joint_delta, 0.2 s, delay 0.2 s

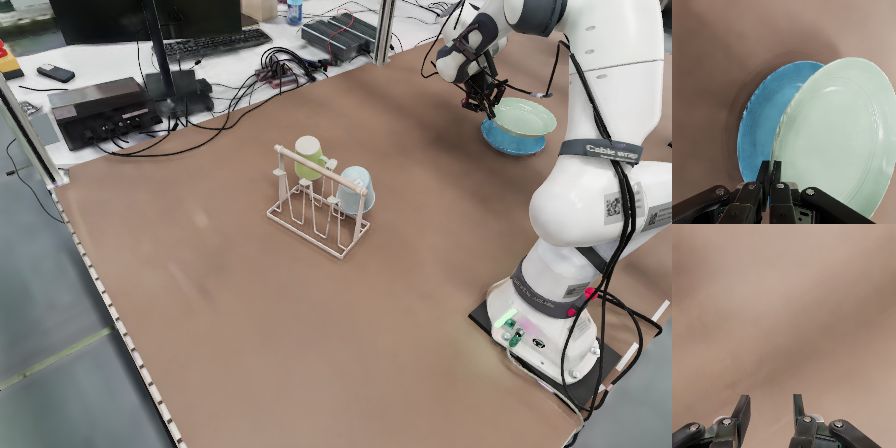R joints 47 1 -28 -130 -15 124 147, 484 -419 190, -3 -22 -97, -86 49 -9, 40. L joints -21 37 -16 -101 -32 126 32, 452 62 86, -40 -42 -81, -57 -58 58, 5. Camera -56 1150 762, 48 -47 -74, -63 -77 7

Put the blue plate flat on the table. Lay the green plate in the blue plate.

R375228428244323623455501 L500505502511513490496495
